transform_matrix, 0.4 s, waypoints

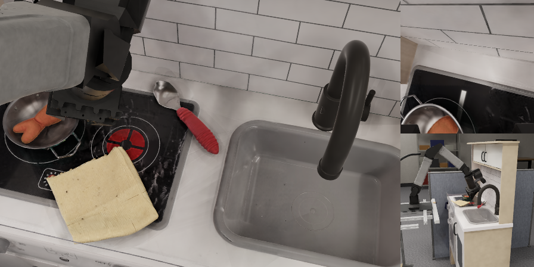R 417 36 93, 40 42 -81, 23 -91 -35, 30. Camera 98 -205 632, 52 12 -85, 23 -97 0
matrix: 0.886 0.234 0.401 0.417 0.048 -0.905 0.422 0.036 0.462 -0.355 -0.813 0.093; gripper: 0.030

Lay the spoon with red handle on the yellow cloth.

matrix: 0.859 0.279 0.429 0.384 0.085 -0.904 0.418 0.001 0.504 -0.323 -0.801 0.129; gripper: 0.031
